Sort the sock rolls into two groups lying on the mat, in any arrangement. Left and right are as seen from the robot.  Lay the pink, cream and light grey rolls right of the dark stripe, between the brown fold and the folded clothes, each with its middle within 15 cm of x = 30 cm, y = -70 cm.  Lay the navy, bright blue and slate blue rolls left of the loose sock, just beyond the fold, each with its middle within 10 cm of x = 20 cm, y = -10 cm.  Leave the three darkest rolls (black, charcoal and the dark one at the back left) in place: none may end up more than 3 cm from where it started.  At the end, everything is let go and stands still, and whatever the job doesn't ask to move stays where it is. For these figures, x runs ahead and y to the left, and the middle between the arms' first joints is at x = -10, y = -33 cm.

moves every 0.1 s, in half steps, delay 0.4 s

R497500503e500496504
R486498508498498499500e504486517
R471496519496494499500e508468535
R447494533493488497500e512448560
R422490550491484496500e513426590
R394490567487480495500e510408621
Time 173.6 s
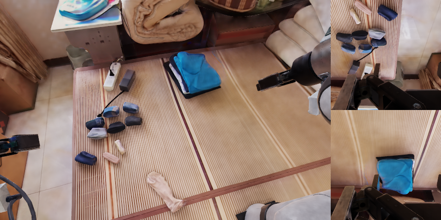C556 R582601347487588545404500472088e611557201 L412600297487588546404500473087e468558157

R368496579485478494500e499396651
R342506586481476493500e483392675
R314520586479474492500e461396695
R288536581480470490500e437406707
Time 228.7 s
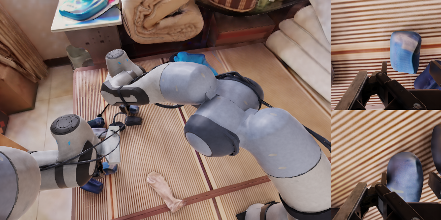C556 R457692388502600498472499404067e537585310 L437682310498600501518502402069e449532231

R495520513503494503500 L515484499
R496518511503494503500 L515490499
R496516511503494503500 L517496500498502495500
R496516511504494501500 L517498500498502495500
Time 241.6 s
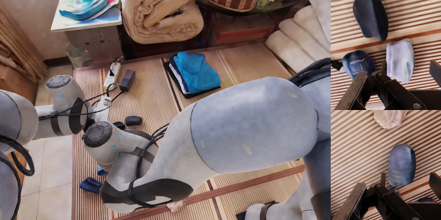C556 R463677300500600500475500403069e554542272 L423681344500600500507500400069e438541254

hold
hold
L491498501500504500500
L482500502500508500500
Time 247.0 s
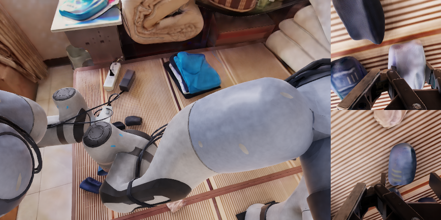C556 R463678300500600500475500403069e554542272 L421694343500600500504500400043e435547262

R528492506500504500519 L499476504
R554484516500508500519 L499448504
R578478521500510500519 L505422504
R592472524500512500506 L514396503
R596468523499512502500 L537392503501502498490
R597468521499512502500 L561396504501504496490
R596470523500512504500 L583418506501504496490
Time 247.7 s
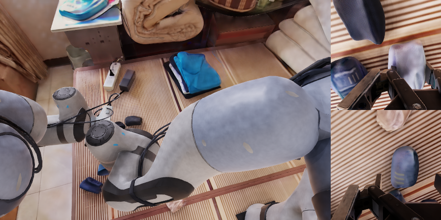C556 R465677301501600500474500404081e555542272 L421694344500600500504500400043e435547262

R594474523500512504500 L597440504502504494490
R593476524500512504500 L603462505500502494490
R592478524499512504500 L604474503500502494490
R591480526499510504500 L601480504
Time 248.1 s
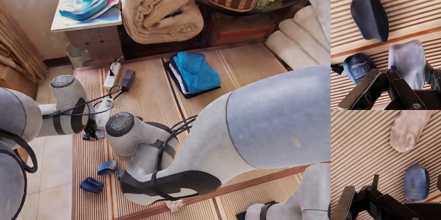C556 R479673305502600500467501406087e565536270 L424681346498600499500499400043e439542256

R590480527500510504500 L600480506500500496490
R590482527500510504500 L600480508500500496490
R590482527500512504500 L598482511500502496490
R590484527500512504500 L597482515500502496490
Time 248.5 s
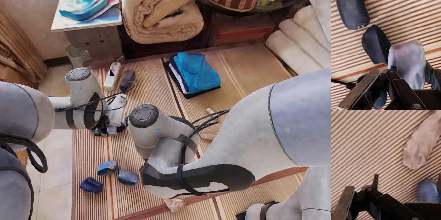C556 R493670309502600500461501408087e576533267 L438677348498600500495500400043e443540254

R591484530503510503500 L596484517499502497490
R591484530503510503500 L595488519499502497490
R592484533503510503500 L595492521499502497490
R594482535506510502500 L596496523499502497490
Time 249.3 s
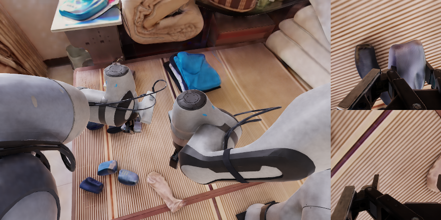C556 R517668315500600497450498413087e593530262 L465675350499600500489500401043e450541255

R602478536505508498500 L595498527498504499490
R602478536505510498500 L595498527498504499490
R601478538505510498500 L595498527498504499490
R601478538507510498500 L596496528500504500490
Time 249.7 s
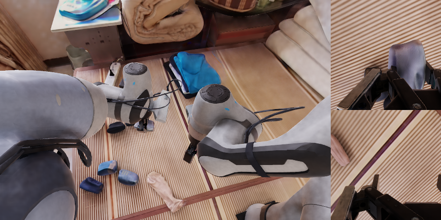C556 R532667320499600498444498417087e602531257 L481675352500600500485500401043e453543258

R601478538507510498500 L596496528500504500490
R604478537507510498500 L597496526498504499490
R604478537505508498500 L597496526
R604478537505508498500 L596496528498504499490
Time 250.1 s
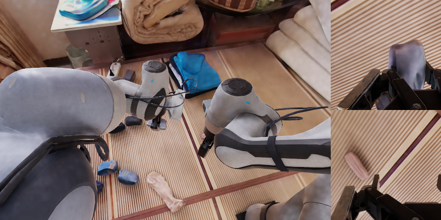C556 R544666323499600497440497420087e608532252 L493675354500600500482500402043e457545262

R606478538506510496500 L598498528
R606478538506510496500 L598498528498504499490
R606480536506510496500 L601498527498504499490
R608480536506510496500 L600496529498504499490
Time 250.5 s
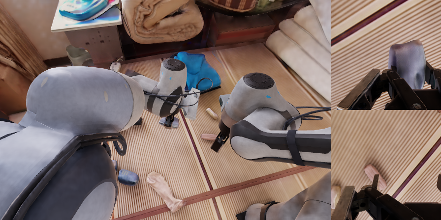C556 R559665328498600498435497424087e613534246 L509675356500600500478500403043e462549266

R608478536506510496500 L600496529498504499490
R610478537506512496500 L600496529499504497490
R609476539505512493500 L600498529
R612474542505512493500 L598504528499502497490
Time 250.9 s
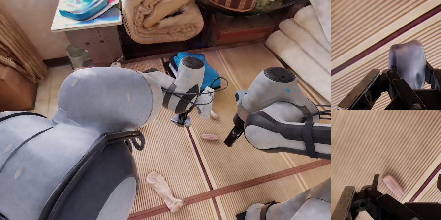C556 R572664332498600498431497428087e615535242 L523676359499600500474500403043e467553270

R613472545505510493500e502504488 L598510528498504499490
R617470546503510493500e502502494 L595526527
R618472544503512493500 L588540527500504500490
R614474543504512491500 L567554525
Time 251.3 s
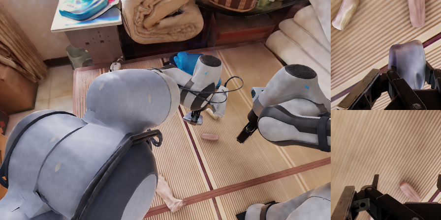C556 R584663335497600498427496432087e615536239 L537676361500600500470500405043e473559273

R609476541502510490500 L547558522
R600480535500508487500 L528554521498500499490
R580486530500504487500 L518532520
R575488528499504487500 L512522519
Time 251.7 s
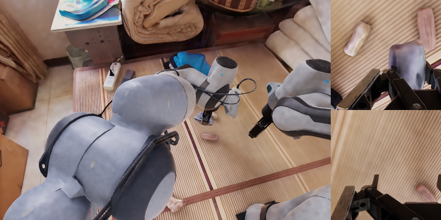C556 R597662339495600499423496437087e616536238 L549680362499600500466500406043e479567277

R572492525499504487500 L511514517
R572492525497504486500 L510512514
R572494525497502486500 L510512514
R570492524497502486500 L512512513
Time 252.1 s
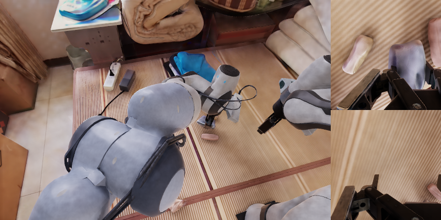C556 R604660341494600501420496440087e617537237 L553689363499600499465498406043e483575280

R570492524497502486500 L512514513
R568492523497502486500 L512514513
R566492523497502486500 L511512515
R561494521497502486500 L511508515
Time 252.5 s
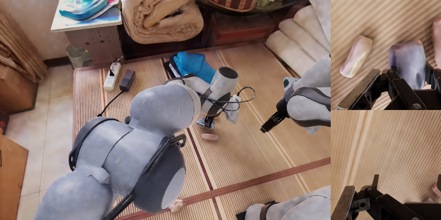C556 R608659343494600501419496441087e617537237 L553692363498600498466498406043e484577281

R555494519497502486500 L510508512
R551494517497502486500 L510508512
R549494516497502486500 L510508512
R549494516499500487500 L510508512
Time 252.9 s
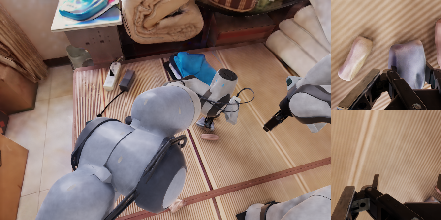C556 R610659344494600501419496442087e617536238 L553694363498600498466498406043e484578281

R548492516499500487500 L510508512
R542494514498500489500 L509508510
R529496509497500490500 L508508507
R513498505498500495500 L505508504
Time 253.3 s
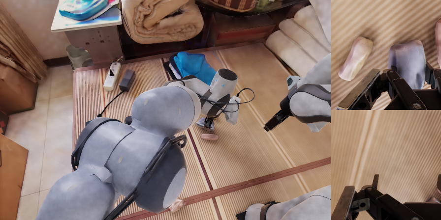C556 R612659344494600501419496442087e616536239 L553694364498600499466498406043e484578281

L504508501
L504508501
R494498498 L504508501
R496498499 L504508501
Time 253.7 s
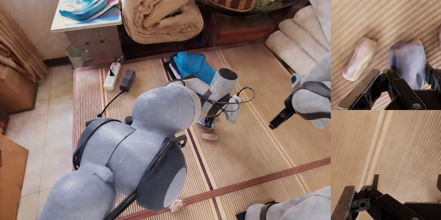C556 R617658346499600500418499443087e615535241 L554694365499600499466499406043e484579282

R497498497 L502508501
R496498499 L502508501
R496498499 L502508501
R494498498 L502508501
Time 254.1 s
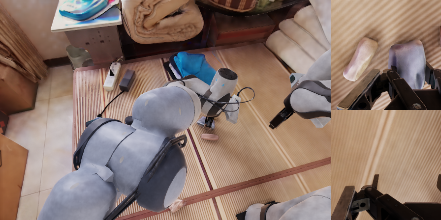C556 R618658346500600499418500442087e614535243 L554694365499600499466499406043e484579282

R494498498 L502506501
R494498498 L502506501
R494498498 L502506501
R494498498 L502506501
R494498498 L502506501
R494498498 L502506501
R494498498 L502506501
R494498498 L502506501
R494498498 L502506501501498498529
R494500498 L502506501501498498529
R495502496 L502506501501498498529
R497502497 L501506498500498500521
L501498498500500500509
L500488500
L502484501
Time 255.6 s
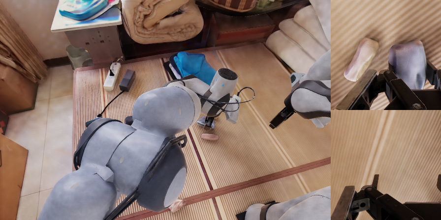C556 R618658346500600500418500442087e614535242 L554695365500600500466500406056e485580282

L500486500
L497488497
L496492494
L494494493
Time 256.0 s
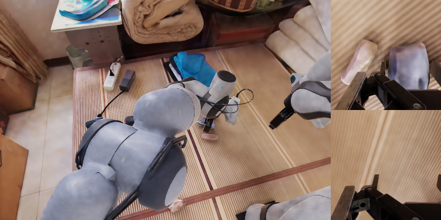C556 R617658346500600500418500442087e614535242 L554697365500600500466500406072e485581282

L495494492
L495466492
L495438492
L491416490
L488404487
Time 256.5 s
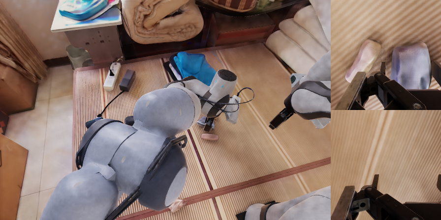C556 R617658346500600500418500442087e614535242 L555696366500600500466501406072e485581282

L477404481496500499516
L467412473495500496516
L453424467495498496515
L441432463493500495500
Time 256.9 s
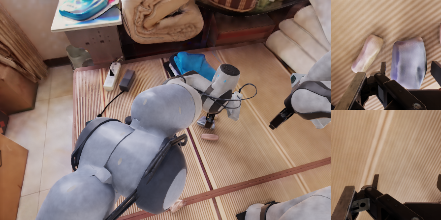C556 R617658346500600500418500442087e614535242 L554688367499600501466501406072e484577281

L433440458491500495500
L430444454492502493500
L449462459492502493500
L472480466494504493500
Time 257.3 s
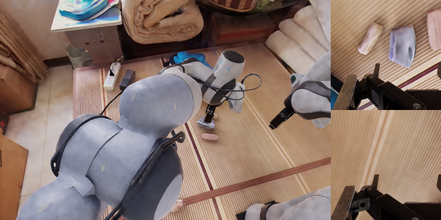C556 R617658346500600500418500442087e614535242 L551675367497600503466502406087e482569277

L493496474495504492500
L506504479495504492500
L510508485495504492500
L511506489495502490500
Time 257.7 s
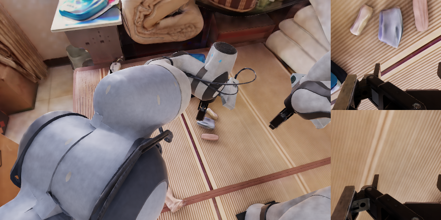C556 R617658346500600500418500443087e614535242 L540665364496600502468501405087e476559272

L508504495496502492500
L503500497498502495500
hold
hold
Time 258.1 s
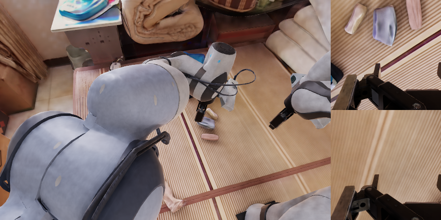C556 R617658346500600500418500443087e614535242 L539665361497600501467500406087e475557271

hold
hold
hold
hold
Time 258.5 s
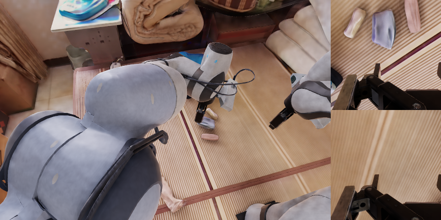C556 R617658346500600500418500443087e614535242 L540665361500600500466499406087e474557271

hold
hold
hold
hold
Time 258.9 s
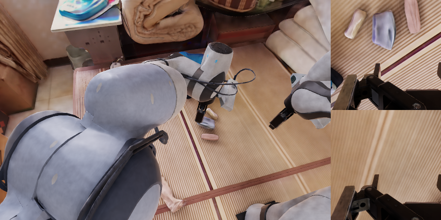C556 R617658346500600500418500443087e614535242 L540665361500600500466500406087e474557271

hold
hold
hold
hold
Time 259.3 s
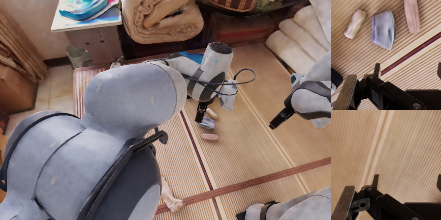C556 R617658346500600500418500443087e614535242 L540665361500600500466500406087e474557271

hold
hold
hold
hold
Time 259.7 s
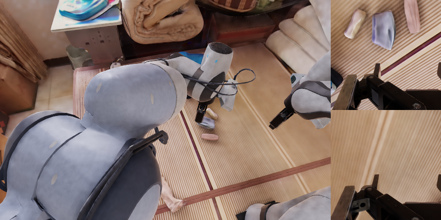C556 R617658346500600500418500443087e614535242 L540665361500600500466500406087e474557271

done
